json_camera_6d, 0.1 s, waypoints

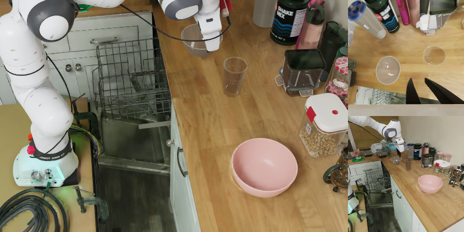R 117 -250 1513, 11 42 90, 19 88 -43, 38. Camera 1436, 0 -66 -75
{"arm": {"position": [0.117, -0.250, 1.513], "rotation": [0.976, -0.216, -0.015, 0.188, 0.881, -0.433], "gripper": 0.038}}

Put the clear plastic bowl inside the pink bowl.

{"arm": {"position": [0.112, -0.244, 1.574], "rotation": [0.988, -0.144, 0.063, 0.157, 0.886, -0.436], "gripper": 0.038}}
